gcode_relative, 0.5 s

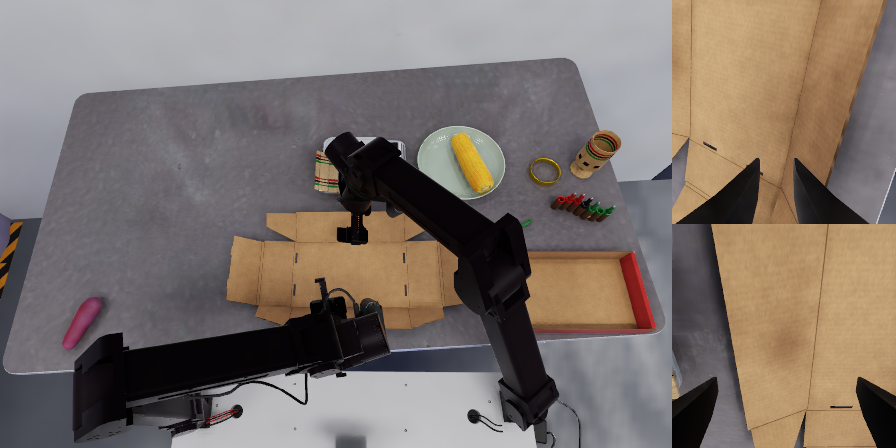R 370 4 76, 1 26 -97, -100 4 0, 82. L 162 33 102, 49 0 -87, -86 -13 -48, 19. Camera 0 -14 878, 41 4 -91, -2 -100 -5

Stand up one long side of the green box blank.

T1 G91 G1 X2.0 Y2.2 Z-53.8 A-0.2 B0.1 C0.3 S86.6
T2 G91 G1 X36.7 Y25.2 Z17.3 A-6.1 B3.1 C16.3 S3.7
